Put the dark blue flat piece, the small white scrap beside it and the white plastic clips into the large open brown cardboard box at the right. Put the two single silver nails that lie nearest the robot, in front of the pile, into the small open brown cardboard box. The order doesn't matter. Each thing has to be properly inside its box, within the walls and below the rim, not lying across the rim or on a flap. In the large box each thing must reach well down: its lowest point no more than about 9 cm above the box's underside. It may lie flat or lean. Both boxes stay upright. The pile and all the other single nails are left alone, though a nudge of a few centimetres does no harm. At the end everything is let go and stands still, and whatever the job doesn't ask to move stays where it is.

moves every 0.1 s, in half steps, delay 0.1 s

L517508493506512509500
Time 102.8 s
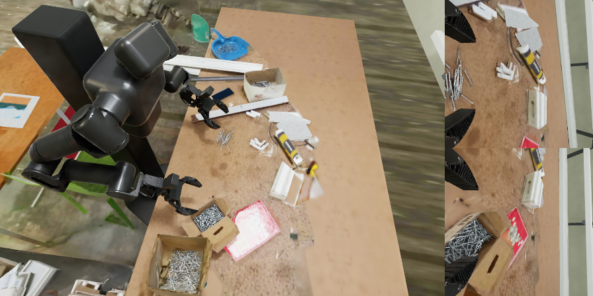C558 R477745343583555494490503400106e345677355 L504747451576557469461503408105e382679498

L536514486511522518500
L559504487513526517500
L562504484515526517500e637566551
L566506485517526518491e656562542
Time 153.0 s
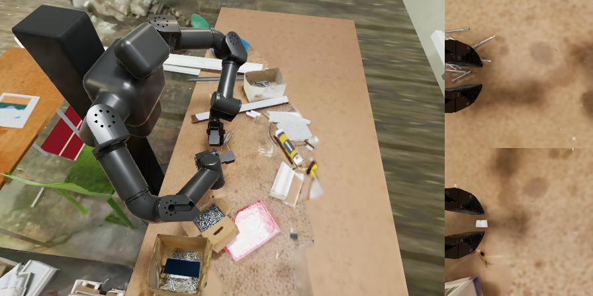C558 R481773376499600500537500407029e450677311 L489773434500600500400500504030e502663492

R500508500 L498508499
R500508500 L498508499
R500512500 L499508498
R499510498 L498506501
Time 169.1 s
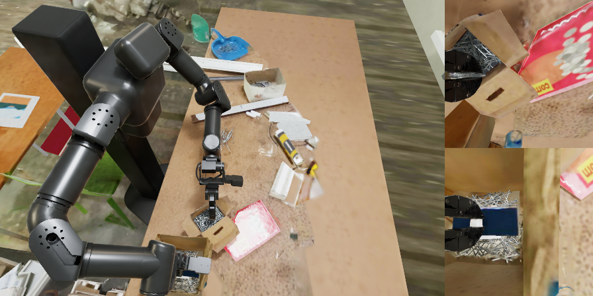C558 R457759279500600500488500401013e400641283 L487760327500581441500441419006e481693449

R501516502 L499516502
R501516502 L496516501
R500514500 L496516501
R500508500 L496510501e508494498
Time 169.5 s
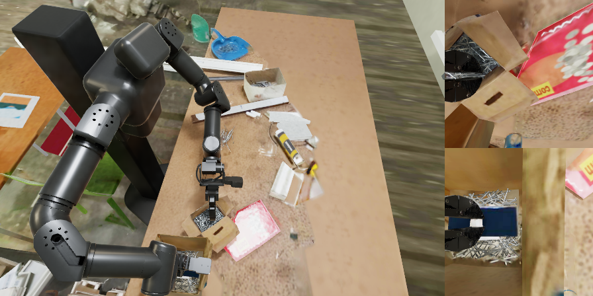C558 R457762279500600500488500401013e401642283 L487762327500581441500441419006e481693449

L499504502e508494500
hold
hold
hold
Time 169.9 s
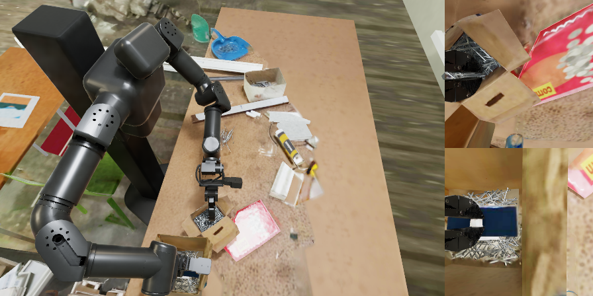C558 R457763279500600500488500401013e402643283 L486763327499581441500441419006e481693448

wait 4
R500500500500500500516 L500500500500500500515
R500500500500500500516 L500500500500500500515
R500500500500500500513 L500500500500500500512
R500500500500500500506 L500500500500500500505
hold
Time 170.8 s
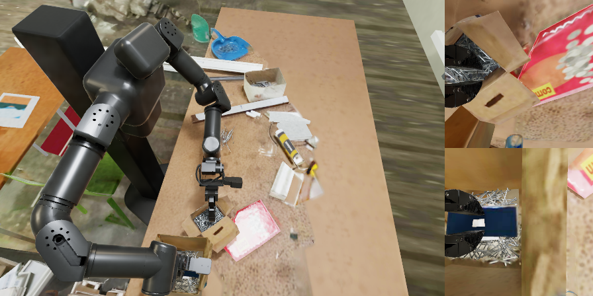C558 R457763279500600500488500401026e402643283 L486763327499581441500441419019e481693448

hold
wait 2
R501476502 L501480504
R501450502 L500458506
R505416497 L503428510
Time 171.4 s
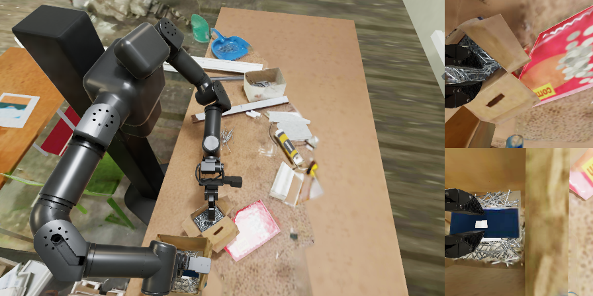C558 R456759279499600500488500401028e400641283 L486760329499581442500442419020e482692450

R507398496 L502412514
R511388493 L503402518496500499540
R509386496 L501400520496500499540
R509390496498500499540 L502406524498500501540
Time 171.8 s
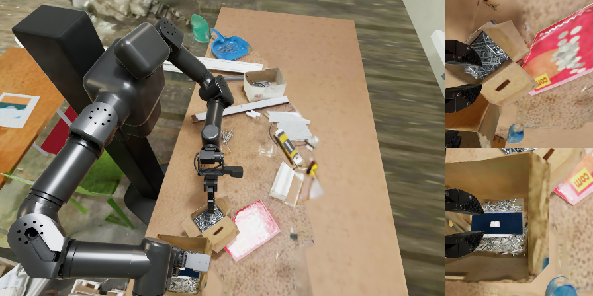C558 R456741280499600501488501401028e395636283 L486744333500581442500442419039e486691455

R509396494498500499540 L502412524498500501522
R509438494499500496540 L503448512498500499511
R508478492499500496540 L502482499
R501496498500500500533
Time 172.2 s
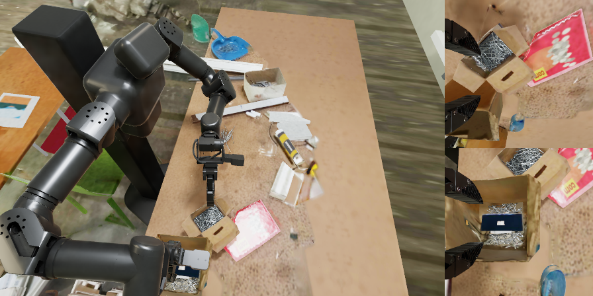C558 R457725279500600500488500401078e393633284 L486731336500581441499441419070e489689459

R500498500500500500521
R502498499499500498509
hold
hold
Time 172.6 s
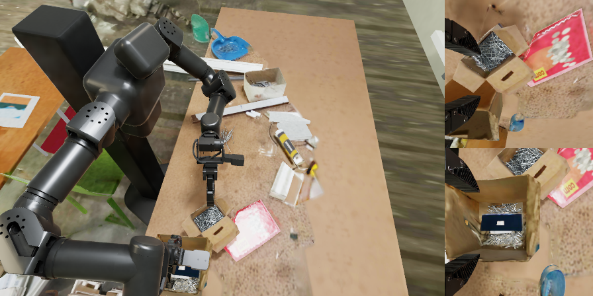C558 R457725279500600500488500401100e393633284 L486731336500581441499441419070e489689459

hold
hold
hold
hold
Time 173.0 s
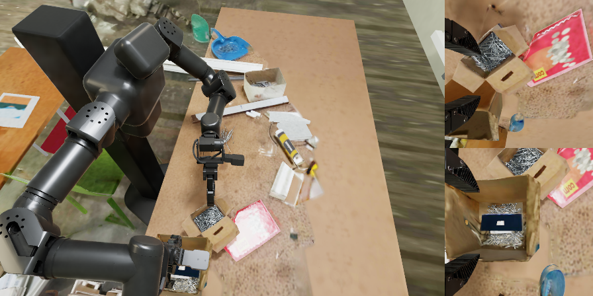C558 R457725279500600500488500401100e393633284 L486731336500581441500441419070e488689459

hold
hold
hold
hold
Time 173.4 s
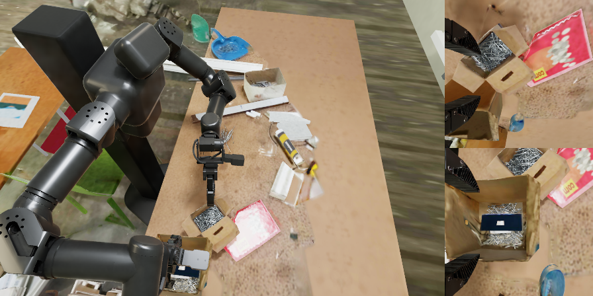C558 R457725279500600500488500401100e393633284 L486731336500581441500441419070e488689459

hold
hold
hold
hold
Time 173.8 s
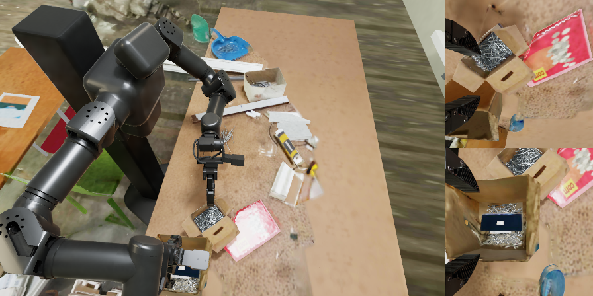C558 R457725279500600500488500401100e393633284 L486731336500581441500441419070e488689459

done
